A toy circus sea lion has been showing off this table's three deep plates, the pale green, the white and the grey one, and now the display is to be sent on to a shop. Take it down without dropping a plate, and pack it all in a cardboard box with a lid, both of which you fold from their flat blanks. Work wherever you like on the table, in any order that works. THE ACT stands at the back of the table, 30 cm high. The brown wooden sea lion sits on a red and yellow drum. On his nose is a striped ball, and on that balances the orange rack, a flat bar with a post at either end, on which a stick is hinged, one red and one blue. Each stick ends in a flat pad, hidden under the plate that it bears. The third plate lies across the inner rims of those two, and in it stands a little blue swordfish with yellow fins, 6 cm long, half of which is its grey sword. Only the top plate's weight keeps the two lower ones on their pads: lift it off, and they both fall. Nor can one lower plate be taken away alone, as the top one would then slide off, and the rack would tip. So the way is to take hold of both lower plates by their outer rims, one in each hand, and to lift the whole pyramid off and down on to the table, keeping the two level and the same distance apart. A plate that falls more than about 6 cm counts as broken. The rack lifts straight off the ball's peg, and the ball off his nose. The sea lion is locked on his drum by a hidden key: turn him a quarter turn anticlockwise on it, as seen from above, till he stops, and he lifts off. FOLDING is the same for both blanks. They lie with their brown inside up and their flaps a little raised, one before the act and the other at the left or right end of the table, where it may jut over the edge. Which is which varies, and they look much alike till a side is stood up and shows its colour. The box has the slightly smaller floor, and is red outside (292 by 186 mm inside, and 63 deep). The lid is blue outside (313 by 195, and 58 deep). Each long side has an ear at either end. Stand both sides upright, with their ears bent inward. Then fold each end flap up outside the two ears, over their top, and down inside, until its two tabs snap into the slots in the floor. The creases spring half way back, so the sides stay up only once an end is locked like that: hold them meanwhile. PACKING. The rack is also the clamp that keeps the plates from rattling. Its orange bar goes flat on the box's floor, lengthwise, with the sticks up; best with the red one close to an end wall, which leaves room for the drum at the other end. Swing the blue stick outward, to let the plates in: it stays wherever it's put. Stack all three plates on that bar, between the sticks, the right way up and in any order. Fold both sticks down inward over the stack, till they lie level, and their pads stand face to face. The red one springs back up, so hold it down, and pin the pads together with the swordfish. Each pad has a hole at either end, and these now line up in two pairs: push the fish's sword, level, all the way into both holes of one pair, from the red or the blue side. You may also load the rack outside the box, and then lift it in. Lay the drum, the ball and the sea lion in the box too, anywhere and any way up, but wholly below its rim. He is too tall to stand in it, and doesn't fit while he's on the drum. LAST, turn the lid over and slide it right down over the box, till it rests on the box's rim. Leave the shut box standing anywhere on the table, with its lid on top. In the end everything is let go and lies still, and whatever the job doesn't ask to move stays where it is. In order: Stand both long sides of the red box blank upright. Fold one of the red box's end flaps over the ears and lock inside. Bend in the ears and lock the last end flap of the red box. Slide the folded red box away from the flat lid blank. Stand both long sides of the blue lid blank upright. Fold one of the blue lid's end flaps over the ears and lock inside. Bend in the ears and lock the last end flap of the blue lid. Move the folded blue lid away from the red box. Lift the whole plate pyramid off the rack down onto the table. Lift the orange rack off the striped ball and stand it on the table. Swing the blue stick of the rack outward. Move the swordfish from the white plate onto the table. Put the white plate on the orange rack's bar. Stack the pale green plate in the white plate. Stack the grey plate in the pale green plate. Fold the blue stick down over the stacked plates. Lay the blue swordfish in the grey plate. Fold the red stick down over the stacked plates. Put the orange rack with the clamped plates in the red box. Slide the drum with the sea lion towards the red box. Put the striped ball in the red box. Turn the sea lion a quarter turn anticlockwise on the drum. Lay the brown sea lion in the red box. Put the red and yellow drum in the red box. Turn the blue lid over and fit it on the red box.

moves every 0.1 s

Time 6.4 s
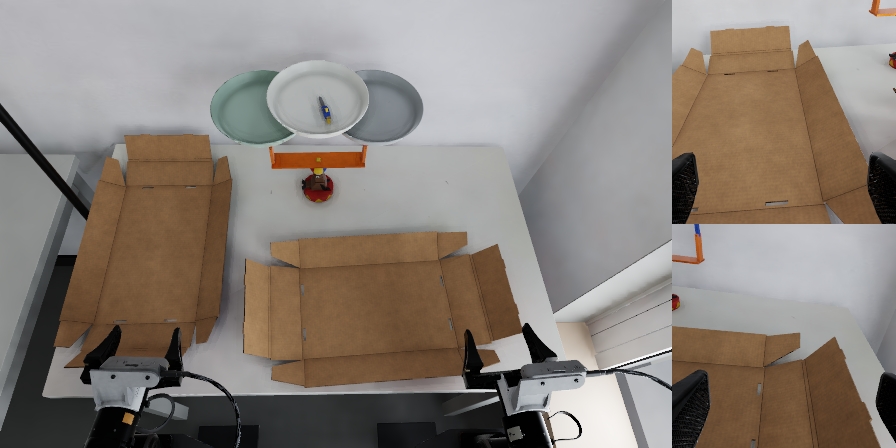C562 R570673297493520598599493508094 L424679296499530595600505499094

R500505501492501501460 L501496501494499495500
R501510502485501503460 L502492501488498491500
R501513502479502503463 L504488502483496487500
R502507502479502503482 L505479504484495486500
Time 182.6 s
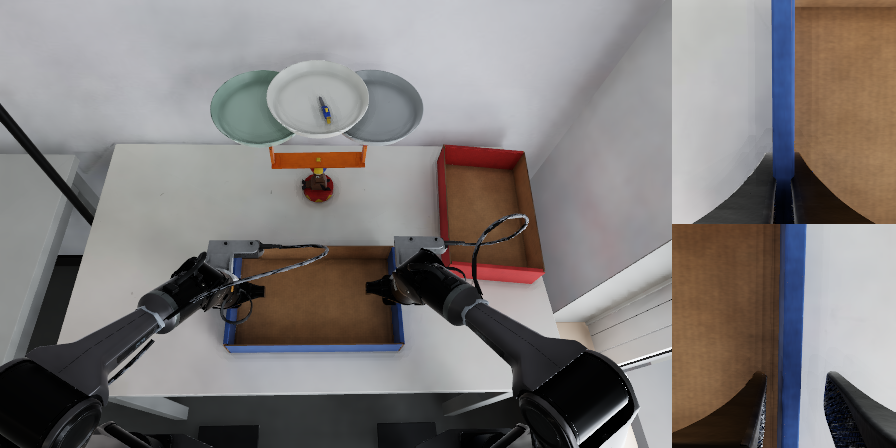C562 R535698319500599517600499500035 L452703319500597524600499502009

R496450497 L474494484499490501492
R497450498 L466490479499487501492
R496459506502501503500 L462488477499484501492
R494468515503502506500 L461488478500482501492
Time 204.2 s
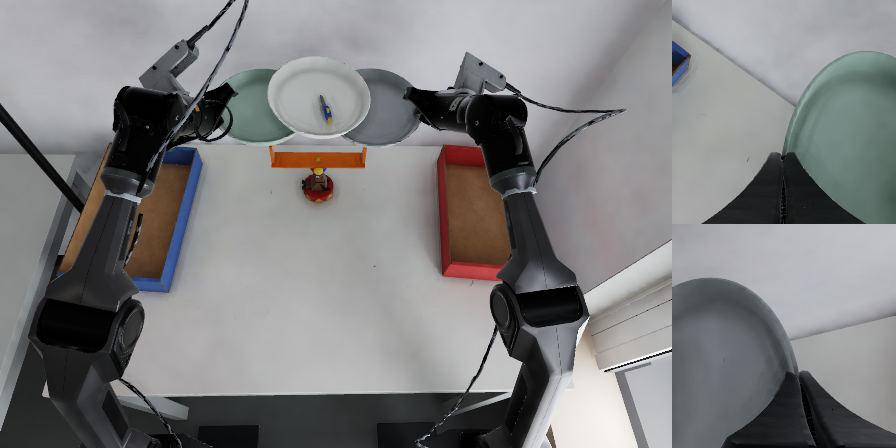C562 R539643389470568567588547493004 L449641378510577564578454543004

R500480499 L501487498
R500480498 L501487497
R500481498 L501487496
R500482498 L501488496
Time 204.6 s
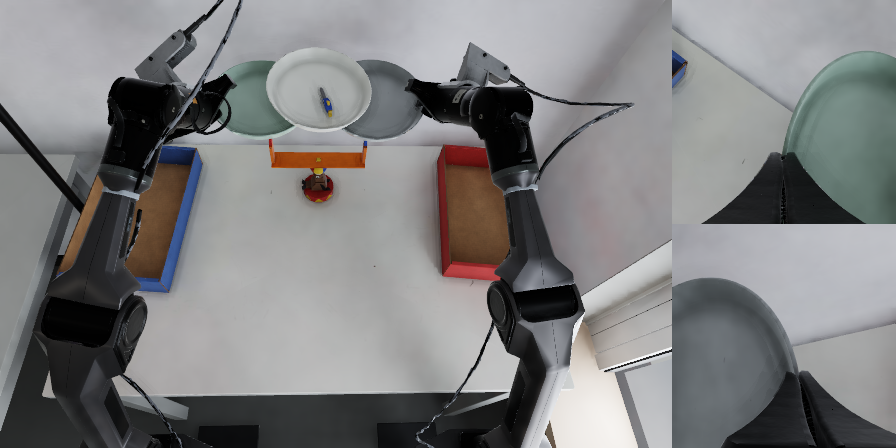C562 R539639389469567568588547494004 L449637378510576564578453542004

R500486499 L500492497
R500490499 L500496497
R500493499 L500499498
R501494499 L500500498
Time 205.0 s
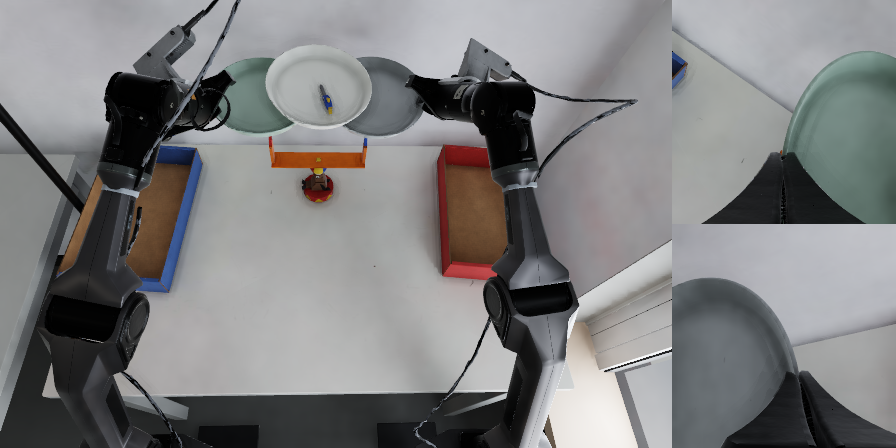C562 R539637389469567568588547493004 L449636378510576564578454542004

R501493499 L500499498
R500493499 L500499498
R501493499 L500499498
R501493499 L500499497
R500493499 L500498497
R500493499 L500499498
R500493499 L500499498
R501493499 L500498497
R501493499 L500499497
R499491484501501500497 L497501483498499501497
R497490469500501498497 L494503468496499502497
R497487471 L494501470497499502497
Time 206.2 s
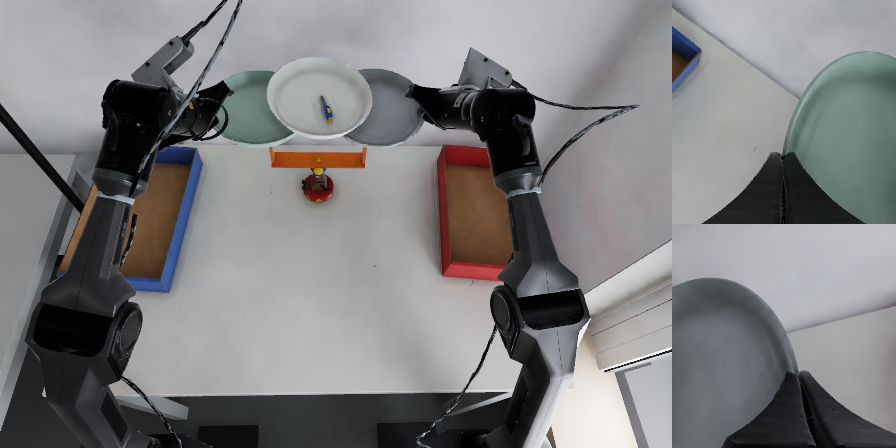C562 R540639384471570565589545491004 L448638372509579561578457545004

R494483469504501500497 L494497469
R493487466504501501497 L494498467501501500497
R492493462503501501497 L494502463
R491495461503501501497 L493503462500501500497
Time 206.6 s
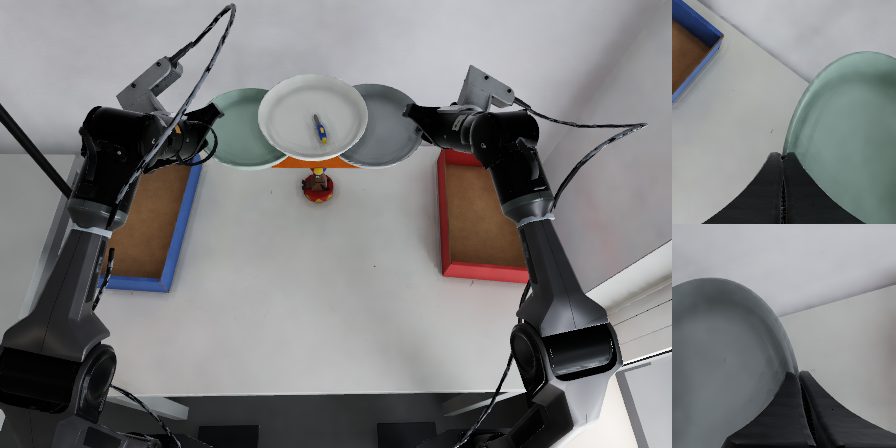C562 R537638372472570565589544491004 L446637361509579561579458544004

R492496462503501501497 L493504463
R492497463502501500497 L493505464499501499497
R492503464 L493511465
R492508465 L493516466498501500497
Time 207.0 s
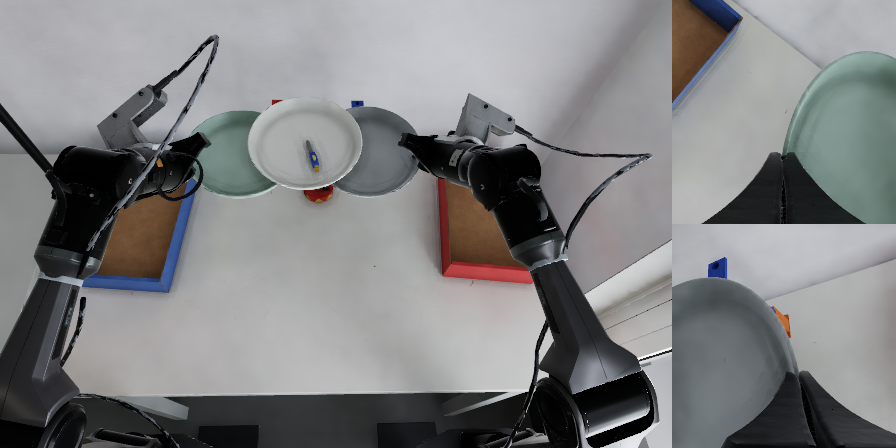C562 R535638357472570566589544491004 L443638347510579561580457543004

R494521477 L496528477
R495531487 L498538487
R497539498 L500546497
R498542503 L501550502
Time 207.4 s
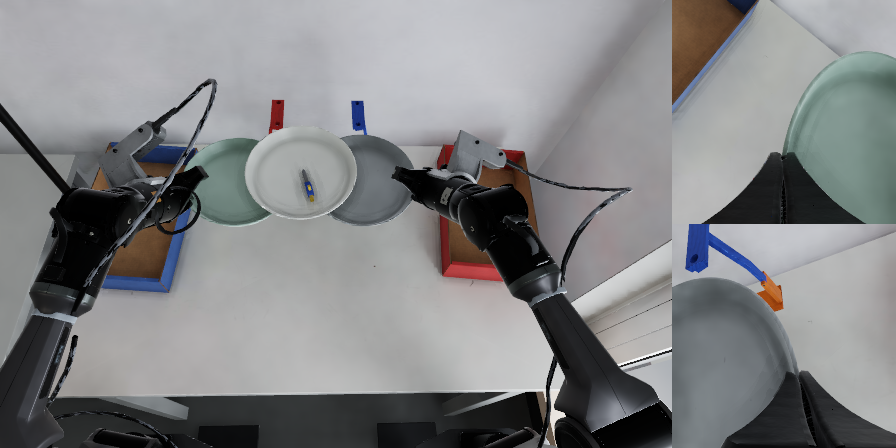C562 R534646351472570566589544491004 L442646341510579560580458542004

R498542506 L502549504
R498542507501500499497 L502548504
R498529507 L503535503
R498531507 L503536503498500499497
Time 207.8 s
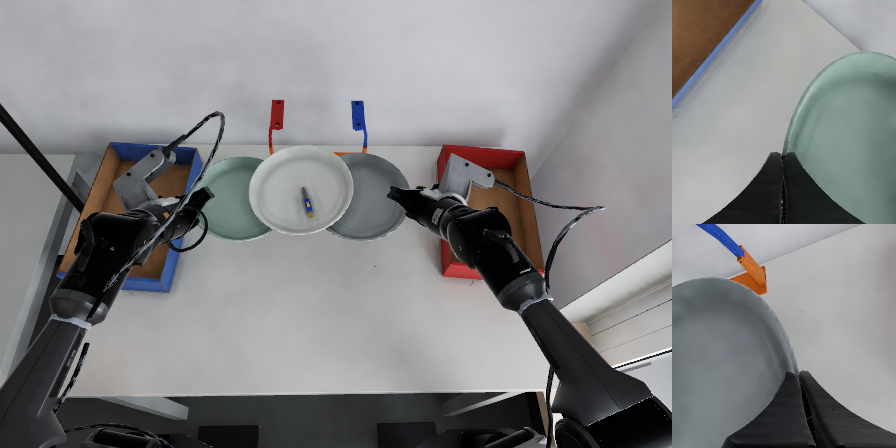C562 R534659351472569566589544491004 L441660341509579561580458543004

R498538507 L503542503497500500497
R497534506 L503538503496500500497
R498538506 L504543502496500500497
R498541505 L504547502497500500497
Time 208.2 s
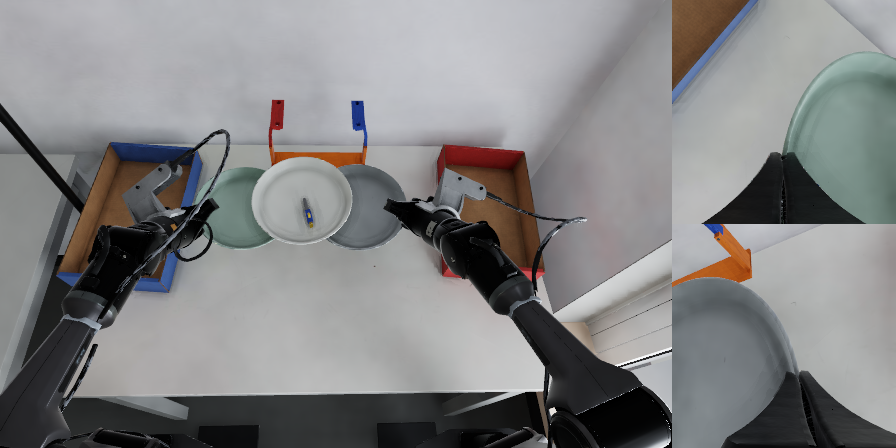C562 R534669351473569567589544491004 L441669342510579561580458542004

R497546505 L503552501497500500497
R497546504 L503551500497500500497
R497535504 L503540500497500500497
R498529504500500500497 L503535500497500500497
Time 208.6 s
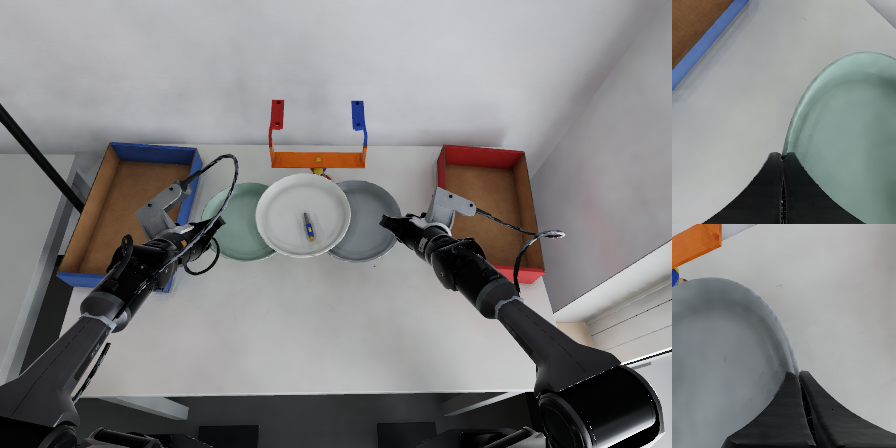C562 R534681351473570567589544490004 L441681341510579560580458542004

R498525504 L503532500497500500497
R498525504 L503531499497500499497
R498523503 L503528498496500499497
R498520503 L503525498496500500497
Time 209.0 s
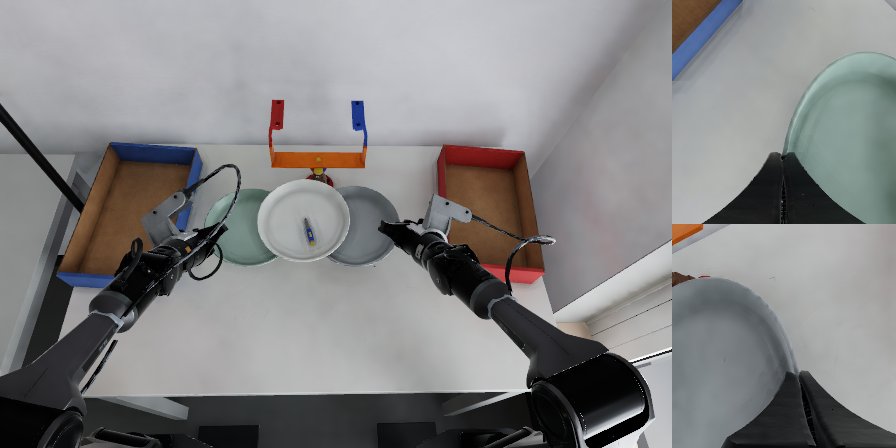C562 R533686351473569567589544490004 L441687342510579561580457542004

R498516503 L502522498497500500497
R498515502 L502521498497500500497
R499515502 L502521497496500500497
R499516501 L502521497496500500497
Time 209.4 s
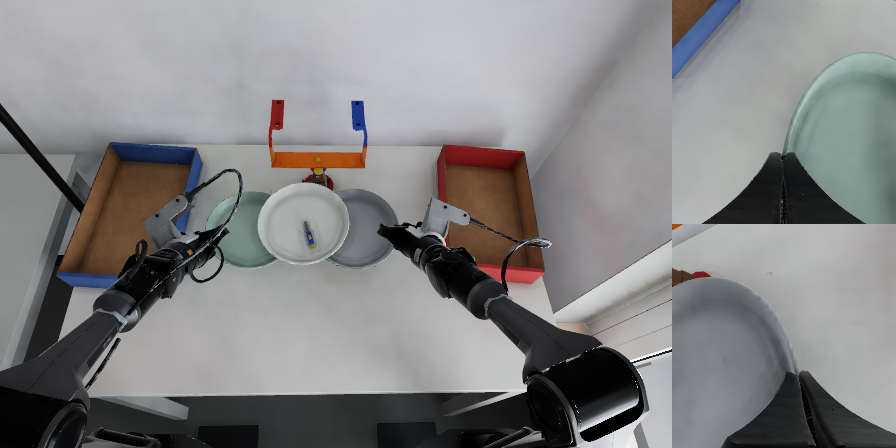C562 R533690351473569567589544490004 L441690342510579561580458542004

R499516501 L503522497496500500497
R498514502 L503519497496499499497
R498511502 L503516497496500499497
R499508502 L503513496497500499497
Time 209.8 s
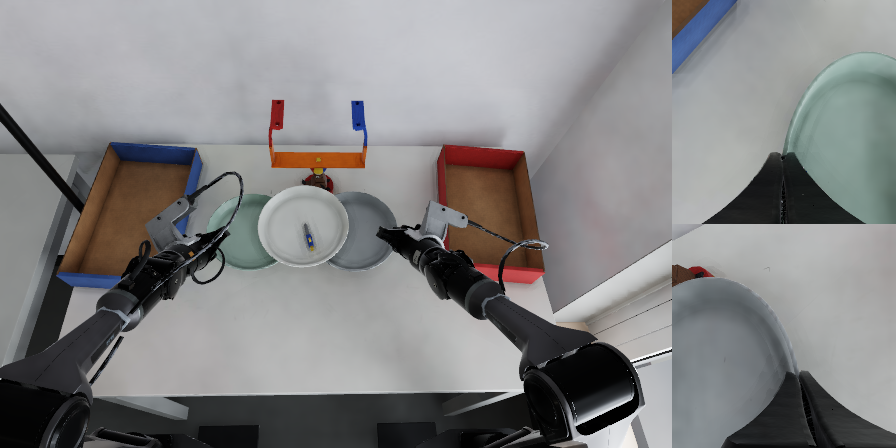C562 R533691351472569567589545491004 L441692342510579560580457542004

R499507502 L502513497497500500497
R499508501 L502513497497499500497
R499507501 L502512497496500500497
R499507502 L502512497496500500497
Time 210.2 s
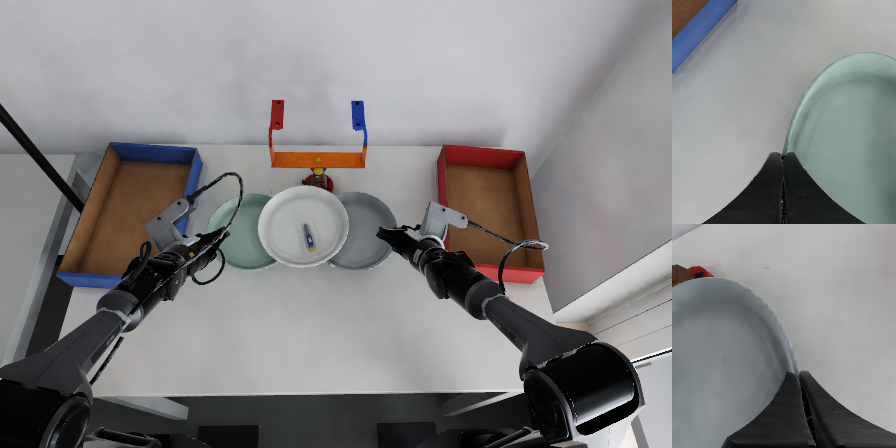C562 R533692351472569567589545491004 L441692342510579561580457542004

R499507502 L502512496496500500497
R499507502 L502512496496500500497
R499507502 L502512497496500500497
R499507502 L502512497496500500497
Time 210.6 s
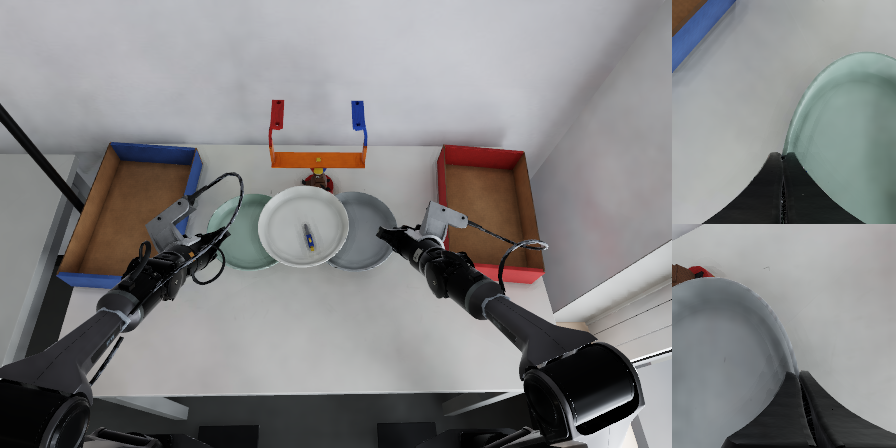C562 R533692351472569567589545491004 L441692342510579561580457542004

R499507502 L502512496496500500497
R499507502 L502512496496500500497
R499507502 L502512497496500500497
R499506501 L502512497496500500497
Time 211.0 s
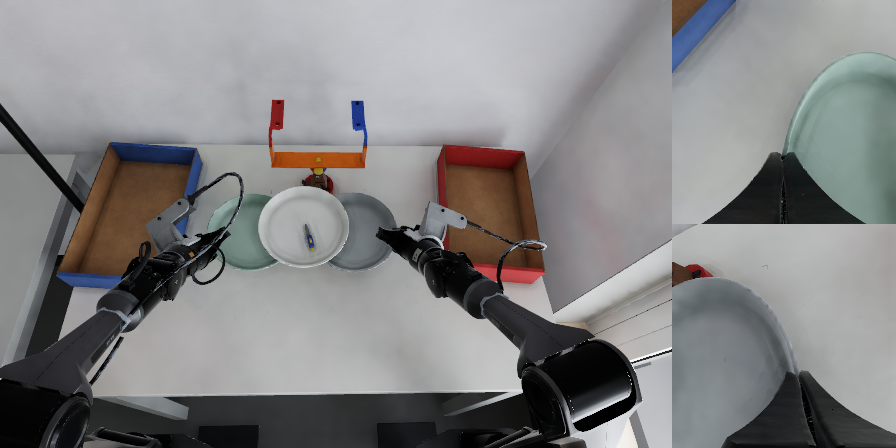C562 R533693351472569566589544491004 L441692342510579561580457542004

R499503501 L502512496496500500497
L502512496496500500497
L502512497496500500497
L502512497496500500497
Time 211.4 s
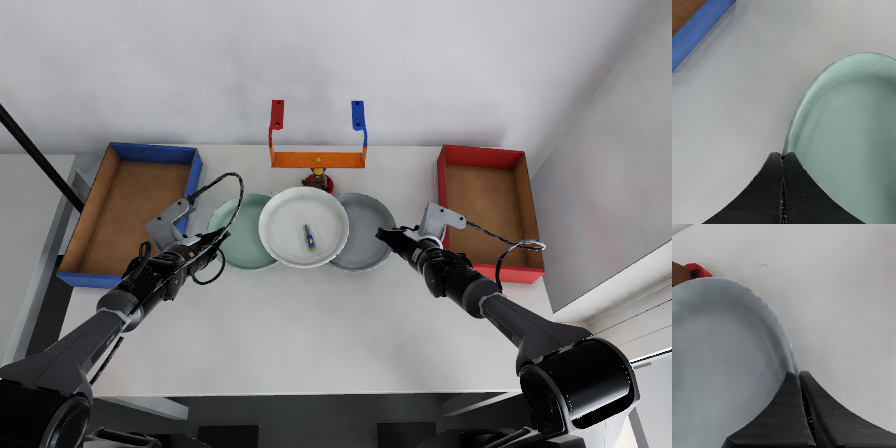C562 R533693351473570566589544491004 L441692342510579561580457542004

L502512496496500500497
R500511501 L502522498497499499497
R499522502501500501497 L503532499499499498497
R500528501 L503538498
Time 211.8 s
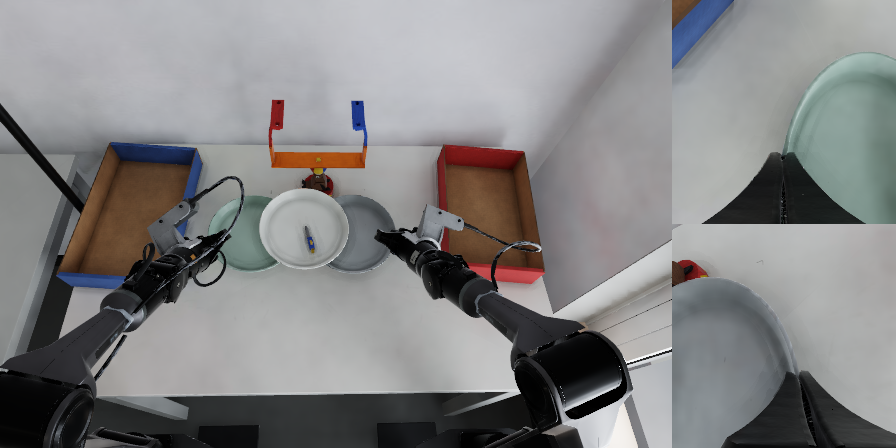C562 R533697352473569567589544491004 L441696342510578562580457542004

R500528499 L503539497498500499497
R500523499 L503535496497500499497
R500519499 L503531496497500499497
R501515500 L503527496497500499497
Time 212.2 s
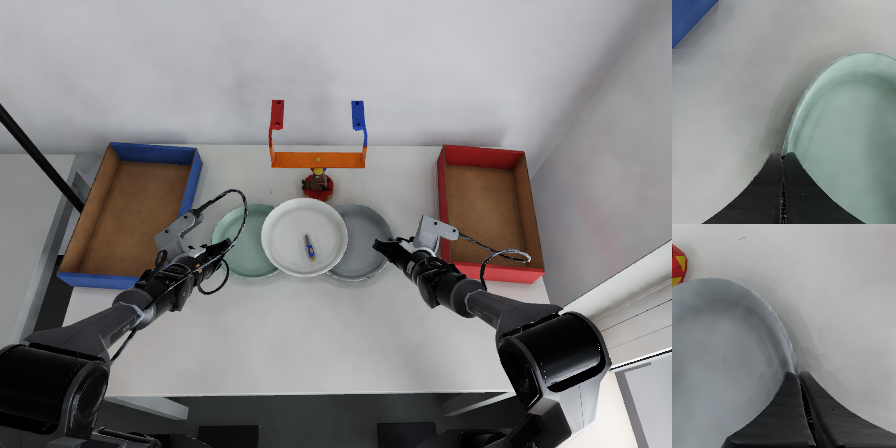C562 R533706351472569567589545491004 L441704342510578562580456542004

R501513499 L503524495497500499497
R501511498500501500497 L503522494496500499497
R502511497499500500497 L503521493496500500497
R503513494497500499497 L502521491495500500497
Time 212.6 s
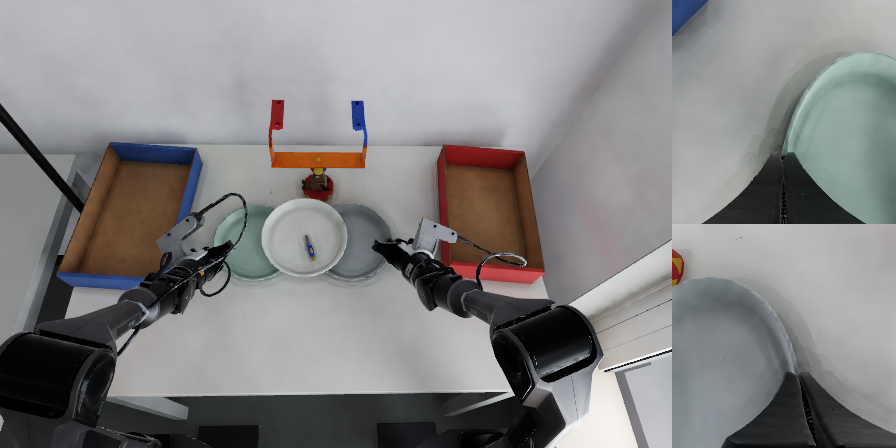C562 R533707352472567569588546491004 L441706342511577562579455542004

R503515492496499498497 L501522489494500501497
R503514492496499497514 L501521489493500501514
R503514492496499497512 L501520489493501501512
R503513492496499497508 L501519489493501501508
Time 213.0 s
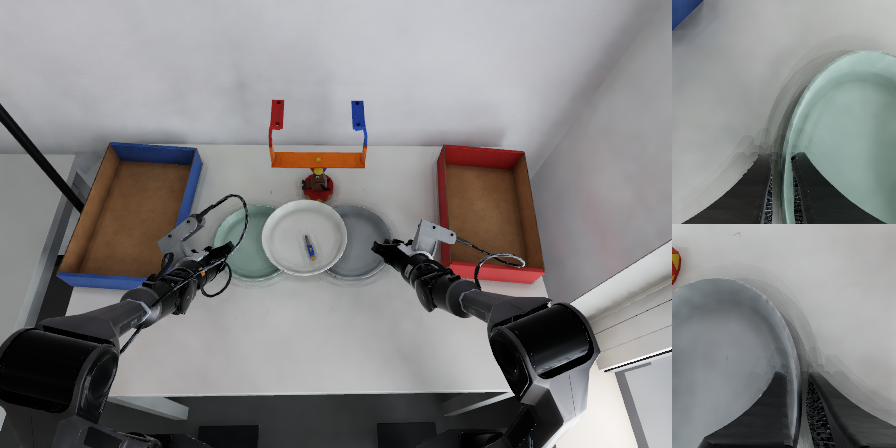C562 R532708352472567568588546491015 L441707342511577562579455542014

R504510493496499498500 L501517489494501501500
R504510493496500498500 L500517489494500501500
R503510493496500498500 L500517490494500501500
R506503486496499498500 L500508484494500500500
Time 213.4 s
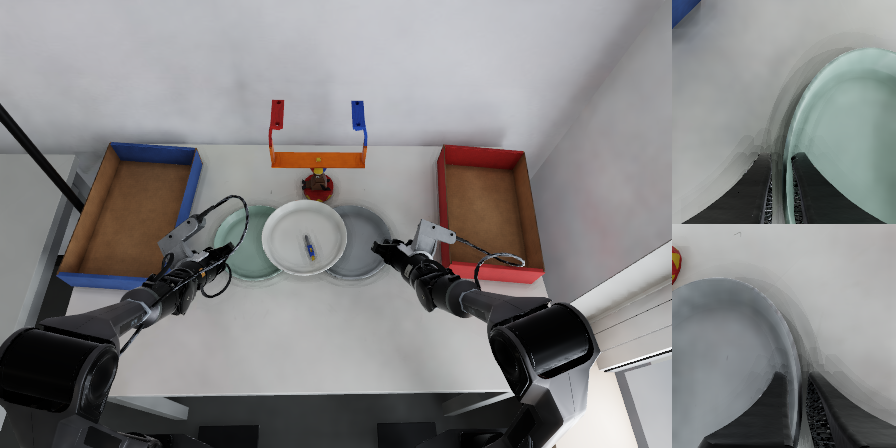C562 R532708352472567568588546491015 L441708342511578562579455542014

R509495480496499498500 L499499479494500500500
R512487471496499498500 L497490471494500501500
R514480467496499498500 L496485466494500501500
R513478475497497494485 L505485480494504503535
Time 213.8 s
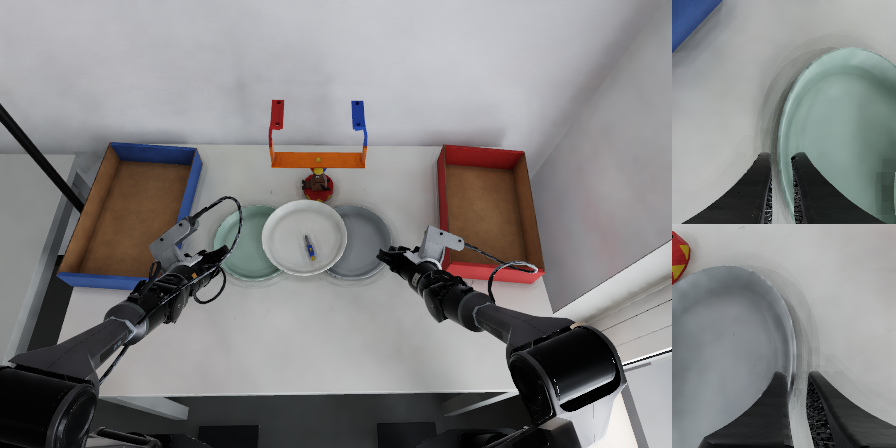C562 R535703345471568567589545492009 L441700337511577563579455541021

R512481483496495491485 L515487497494508505535
R511483489496493488500 L523488510495511506521
R509488493496495490500 L520492510496510505500
R509487493497493489500 L520492510496510507500
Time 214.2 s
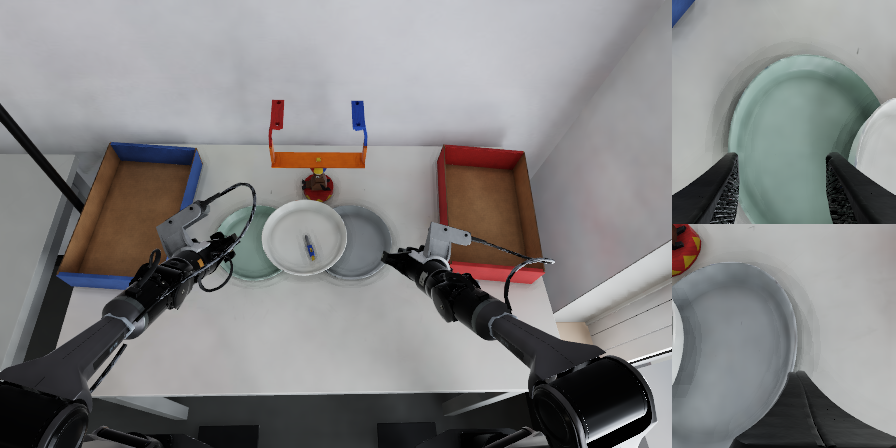C562 R536696342473572564593537497000 L446691341514577563584458533049

R509487490496491487500 L522491510496511508500
R510485488496490486500 L525488513496512508500
R509485486495488486500 L524486513497511509500
R507486485494488488500 L524485513497511511500
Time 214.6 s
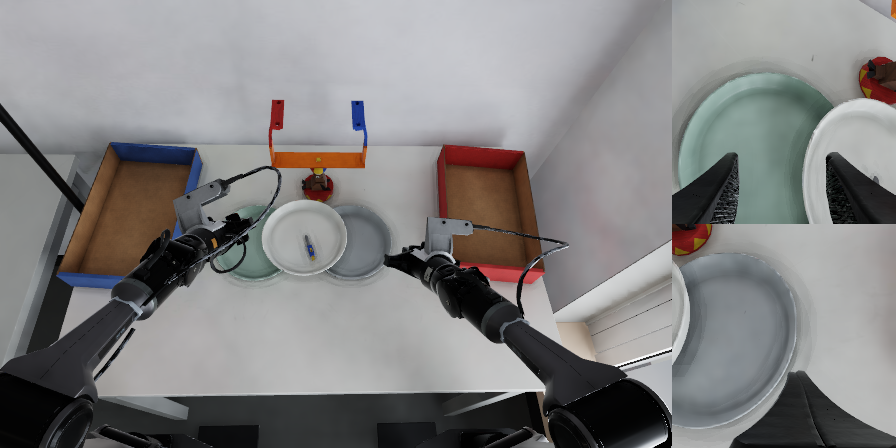C562 R538690339475576560597525509000 L454682347516576562590463522049

R506487484493488489500 L523484513498510511500
R504489482493488491500 L521482514499509512500
R504489480493487491500 L520480513500508513500
R503491480493486492500 L519481513500507513500
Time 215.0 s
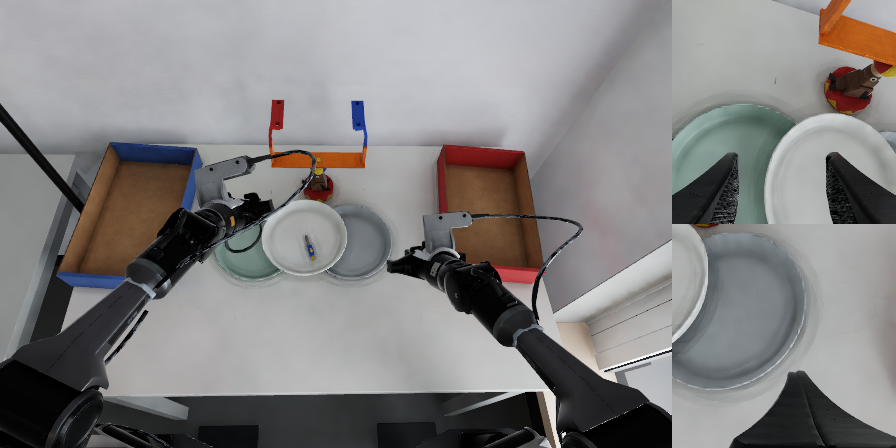C562 R538685335474580554596516522000 L461672353515575564596472510049

R501492479493486493500 L517479513502506513500
R500493478493485494500 L516477513503504514500
R499494478493485494500 L515477512503503514500
R498495477494485495500 L513475512504502514500
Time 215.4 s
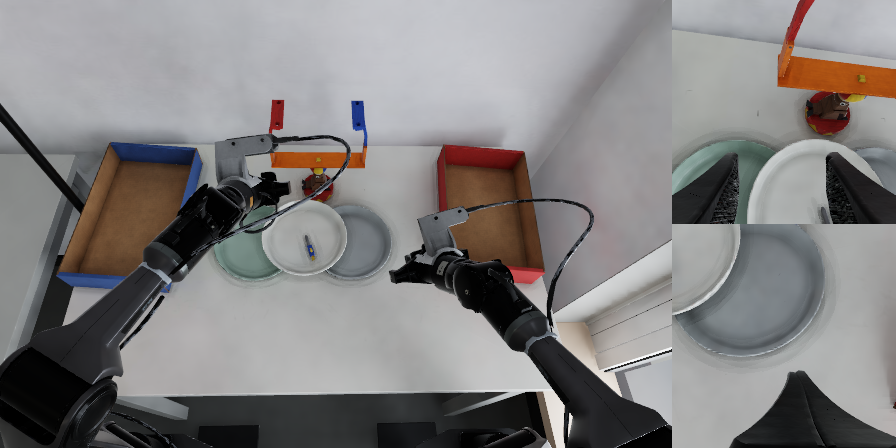C562 R537681330471583547592511538000 L468660359511572568599483502049

R497496476494485495500 L511473512506500514500
R497496476493485496500 L510471511507499514500
R496497476493484497500 L508468510508497514500
R495498475493484497500 L505466508509495514500
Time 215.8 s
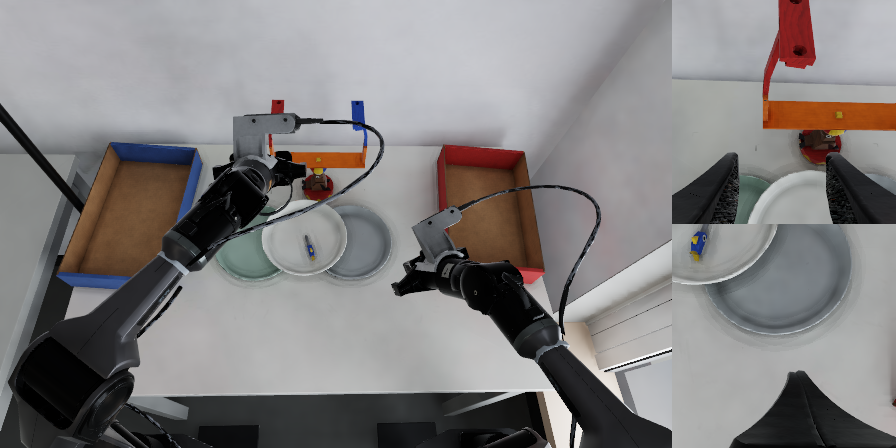C562 R536677325467585542586508551000 L472650363505567574600492500049

R494499474494484498500 L503465507510494513500
R492498470494481499500 L499477518507495510500
R490498467494478499500 L496489529503496506500
R493501472493484499500 L494500524500497505500
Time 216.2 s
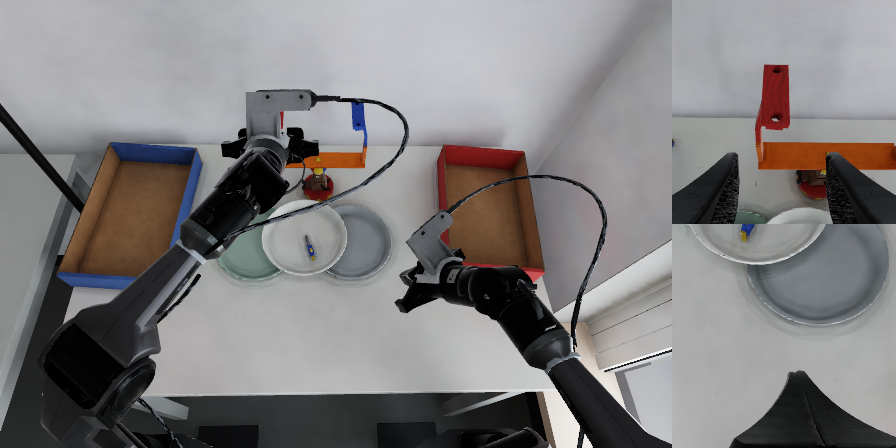C562 R533674318461585535572505569000 L476639369500559581600498502049

R492502471493483500500 L492505519499497506500
R491502469493483501500 L492504514499497505500
R492503471493484501500 L492501510499498505500
R493505472492486501500 L491501506499498504500
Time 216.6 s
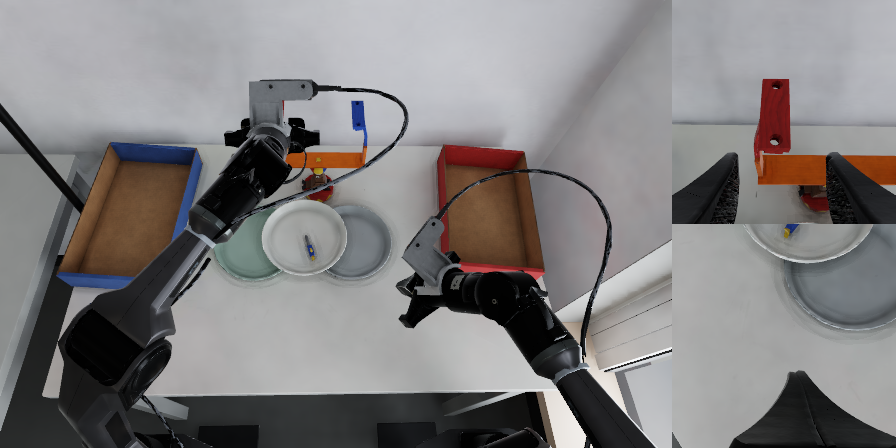C562 R531672313456585530559503580000 L476640374499560580600499502049

R494507473491487501500 L491501502499498504500
R494508473491488501500 L492501501500497504500
R494508474491489502500 L493501500500497504500
R495508475491491502500 L493501500500498504500
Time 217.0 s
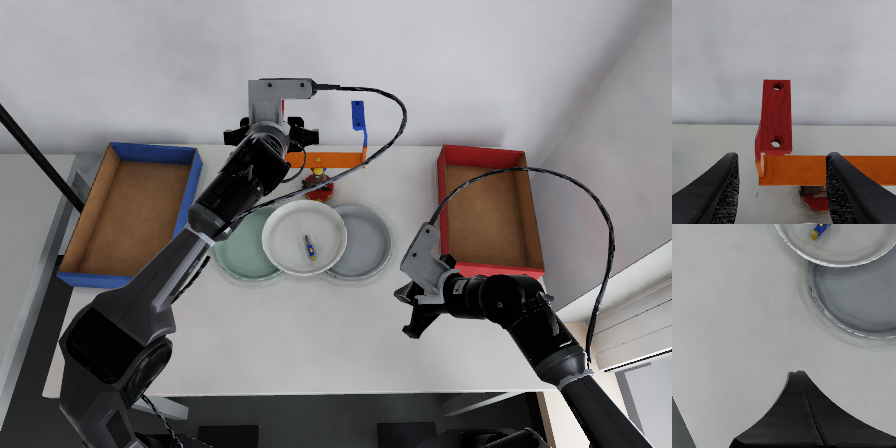C562 R530671309453585526551502586000 L476640374499560580600499502049

R495509478490493502500 L492501500500498505500
R495509478490493502500 L493501500500498505500
R495508478490493502500 L493501500500497504500
R495508477490492502500 L493501500500497504500
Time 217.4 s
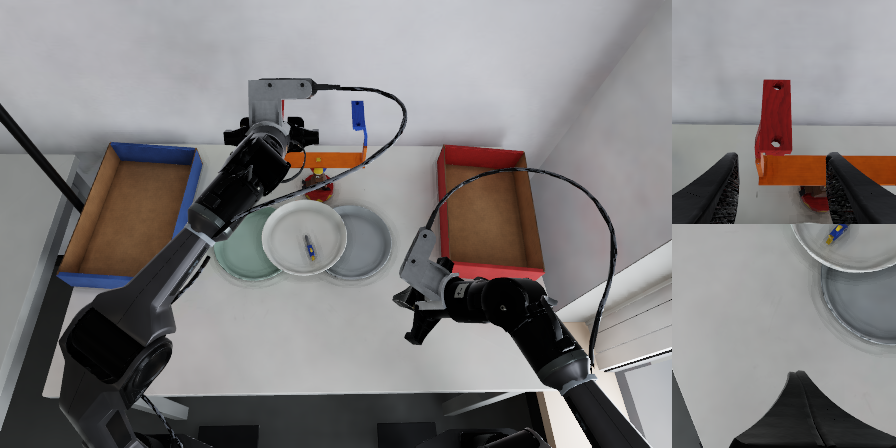C562 R529670307451584524544501590000 L476640374499560580600499502049

R496508480490494502500 L493501500500498504500
R497509482489496501500 L492500500500498505500
R497510484489497501500 L493500500500498505500
R497510484489498501500 L493500500500497504500
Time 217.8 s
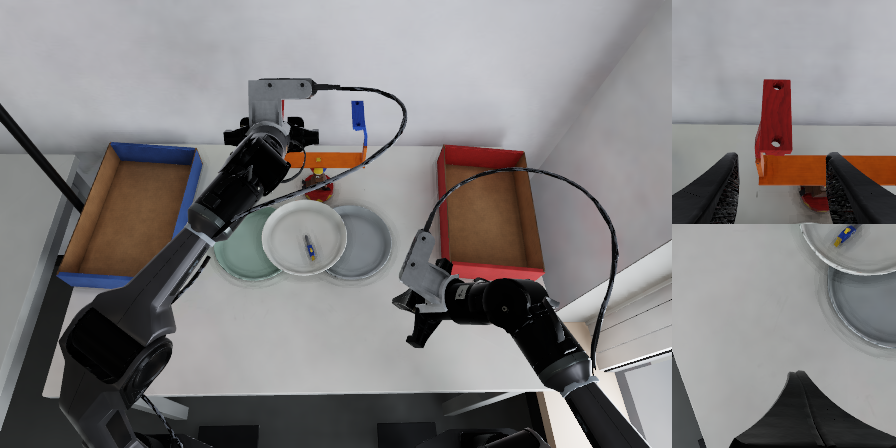C562 R529670306450584522542501591000 L476640374499560580600499502049

R497510484489498501500 L493501500500498504500
R497510484489498501500 L493501500500498504500
R497510485489498502500 L493501500500498504500
R497510485489498502500 L493501500500498504500
R497510484489498501500 L493501500500498504500
R497510484489498501500 L493501500500498504500
R497510484489498501500 L493501500500498504500
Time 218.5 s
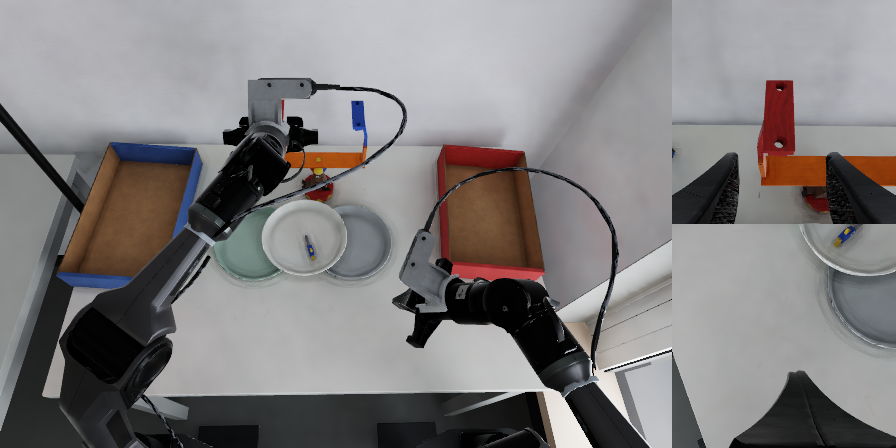C562 R529670306450584522542500591000 L475640374498560580600499502049

R497510484489498501500 L495501500500498503500
R497510484489498501500 L497501500
R497510484489498501500 L498501500
R497510484489498501500
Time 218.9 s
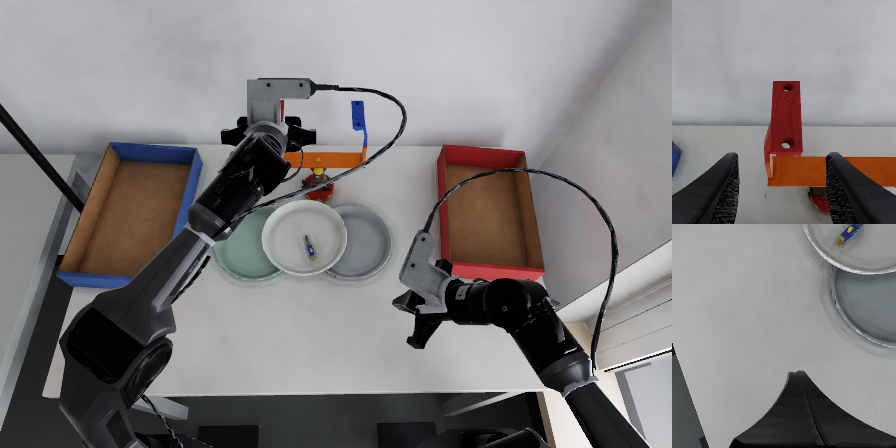C562 R529670305450584522541501591000 L474640374497560580600501503049

R497509486490499501500
R498507491492499501500
R499505495495500501500
R499505497496500501500
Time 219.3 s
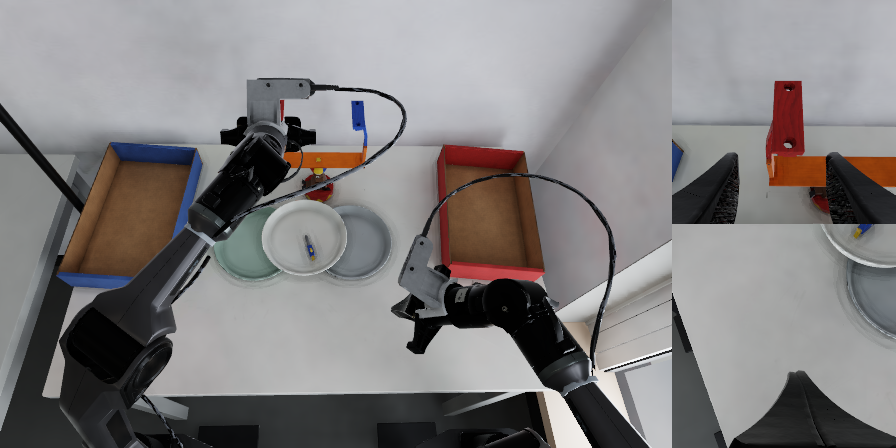C562 R529671303449585517541506591000 L474640374496560580600502504049

R499504497496500500500
R499504498497500500500
R500504498497500500500
R500504498497499500500
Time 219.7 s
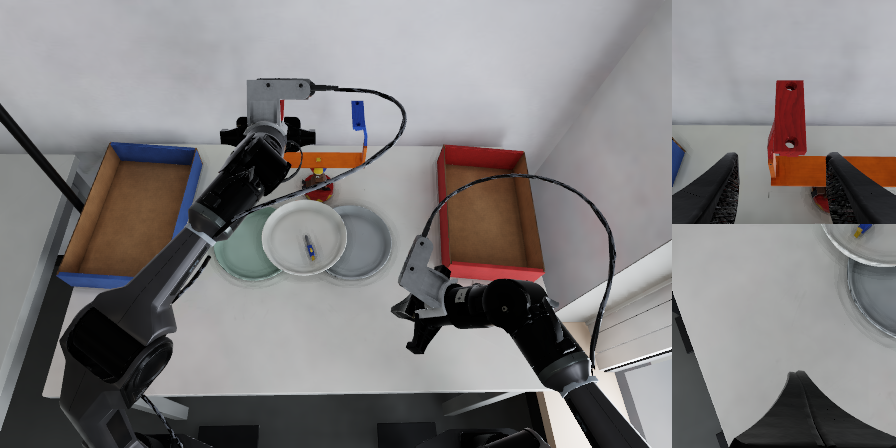C562 R529671302449585516541507591000 L474640374495560580600503504049

R500504498497499500500
R500504498497499500500
R499504498497499500500
R499504498497499500500
R500503498
R500503498
R500503498
R500502498
R499503498
R500503498
R500503498
R500503498
R500503498
R499502498
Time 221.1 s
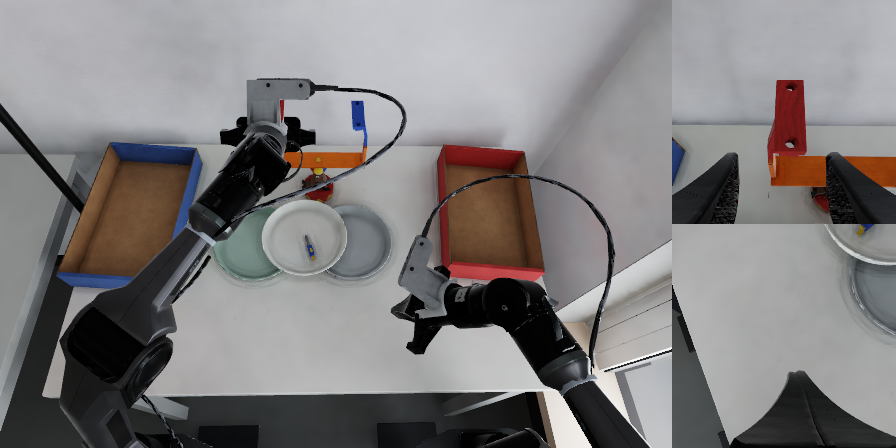C562 R529672302449585515541508591000 L474640374495560580600502504049

R499502499
hold
hold
hold
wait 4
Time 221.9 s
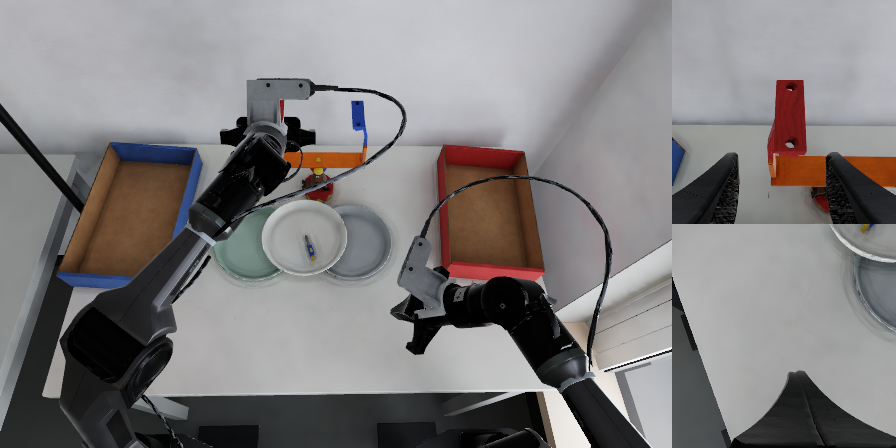C562 R528672302449585514540509591000 L474640374495560580600502504049

hold
L504505508500501499500
L506509515499502498500
L507510516499502498500
L505509516500502498500
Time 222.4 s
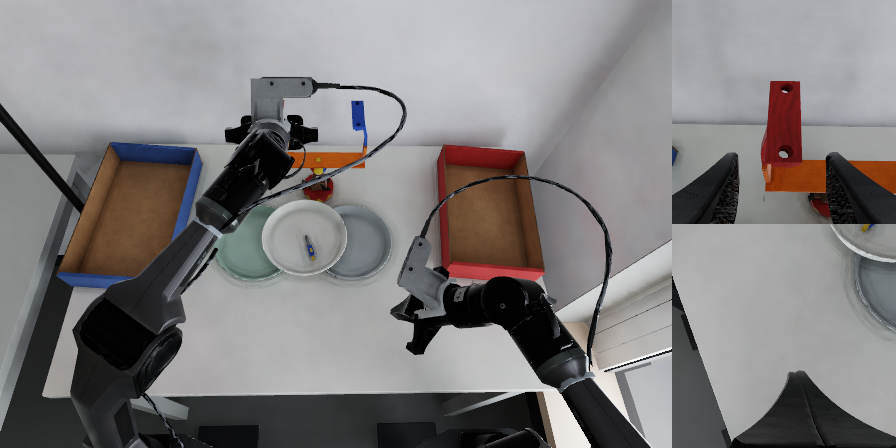C562 R528672302449585514540509591000 L475644378496562579600501504049

L504506514501502499500
L503503513502503499500
L503501511502503499500
L503500510502502498500
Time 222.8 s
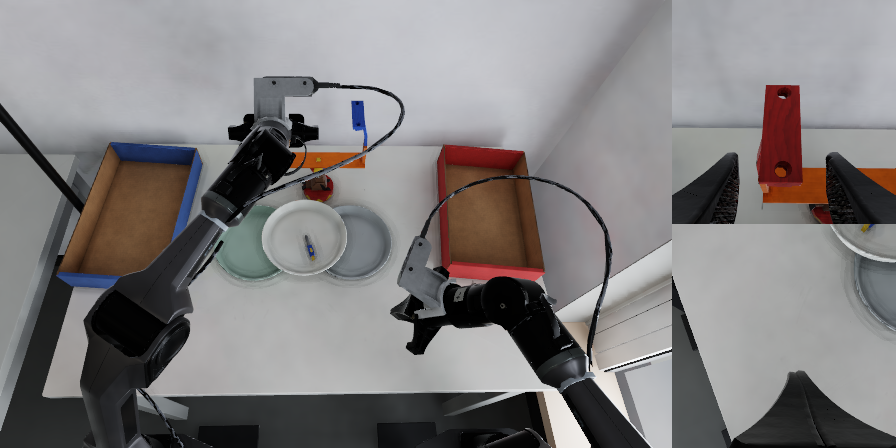C562 R528672302449585514540509591000 L475647382496562578600502504049

L503498507502502498500
L503497507
L503497508
L502497508
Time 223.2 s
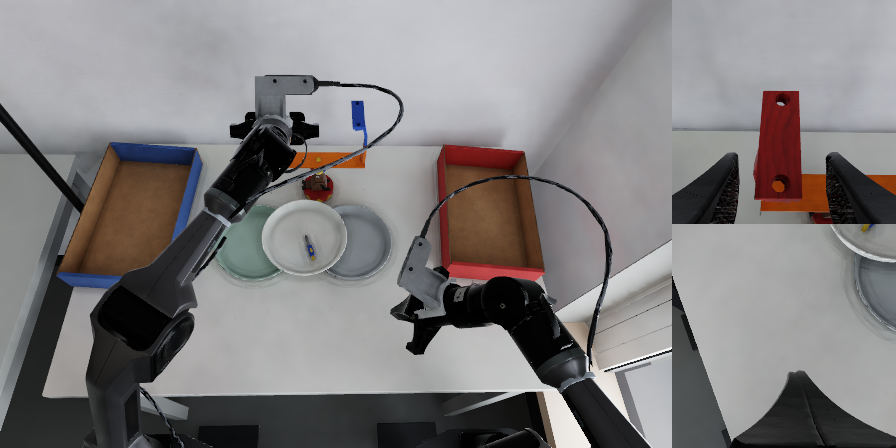C562 R528672302449585514540509591000 L475648384496562579600501504049

L502497506
L502495503
L503493502
L503492501502502498500
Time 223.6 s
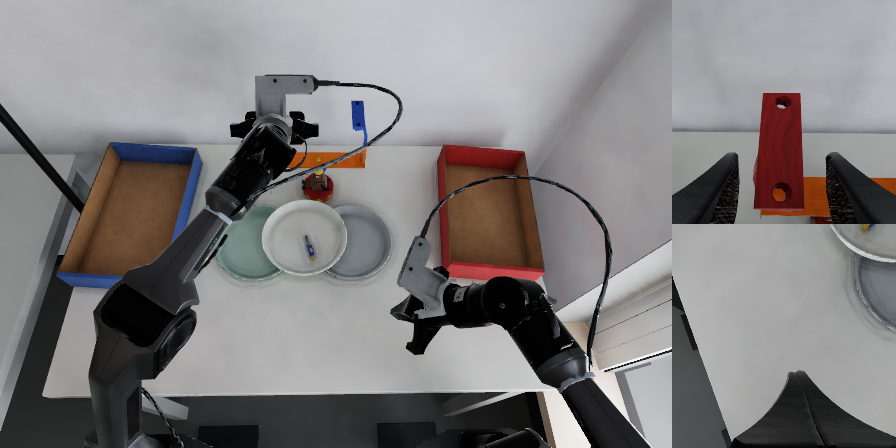C562 R528672302449585514540509591000 L475649385496562578600502504049

L503493501502502498500
L502494501
L502494501
L502494500
L503494500
L503494500
L503494500
L503494500
L503494500
L503494500
L503494500
L502494500
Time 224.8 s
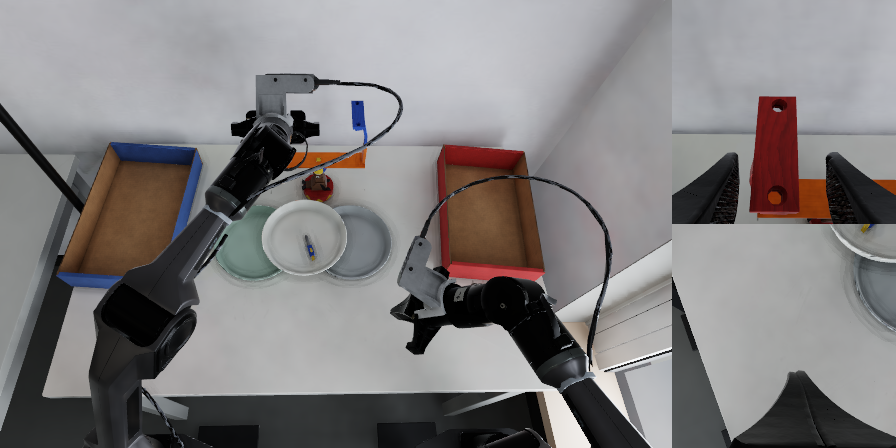C562 R528672302449585514540509591000 L475648385497561579600501503049

L501495500
L500495500
L500495500
L500495500
L500495500
L500495500
L500495500
L500495500
L500495500
L500496500
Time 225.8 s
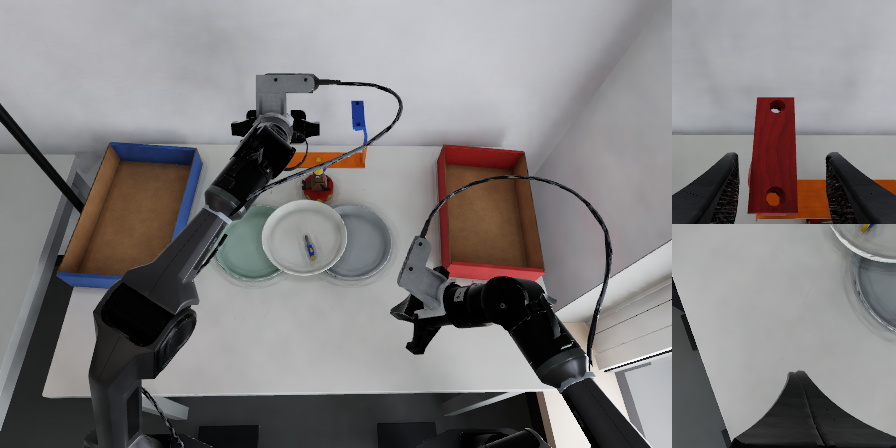C562 R528672302449585514540509591000 L476648385498561579600500502049

L500496499
L500496499
L500497499
L500497499
L500497499
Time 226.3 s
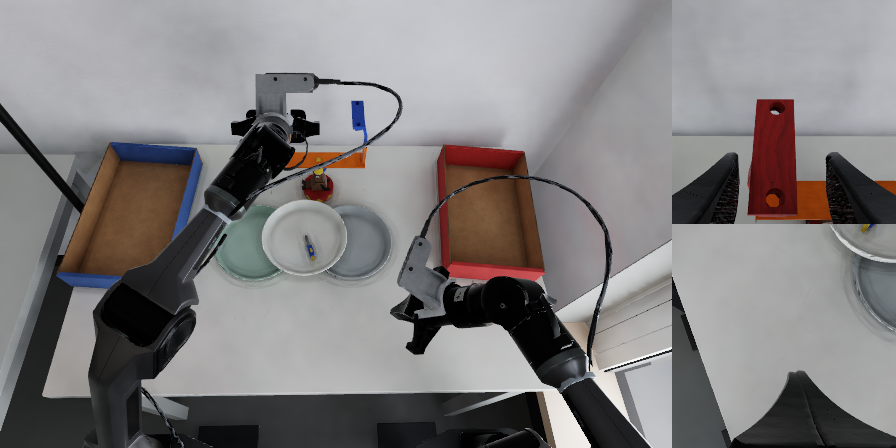C562 R528672302449585514540509591000 L476648386498561579600500502049

L498497499500500500488
L496497500500500500488
L496497500500500500460
L497497500500500500462
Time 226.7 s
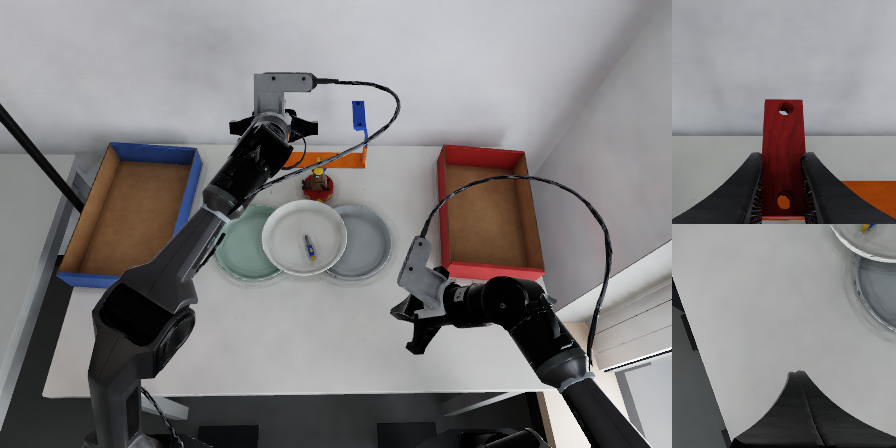C562 R528672302449585514540509591000 L475648386498561579600501502023

L499497499501500500476
L499497499501500500477
L499497499501500500477
L499497499
L499491498
L498485498
L498479498
